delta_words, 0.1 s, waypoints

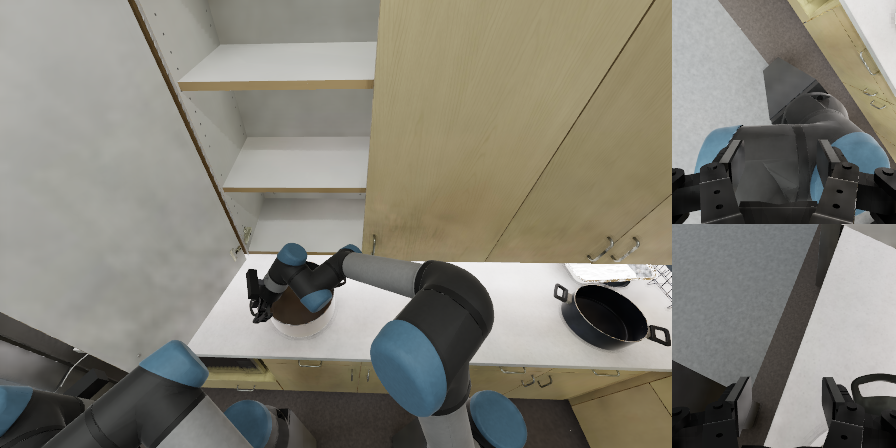R -284 843 394, -53 82 -20, -30 4 95, 48. L -375 644 55, 11 99 5, 63 -10 77, 50. Camera 1161, -2 73 68, 100 2 0

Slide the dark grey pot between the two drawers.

R right 21 down 12 away 7 tipaway 2 ccw 1 tipright 3 open 1 L away 1 tipaway 0 close 1
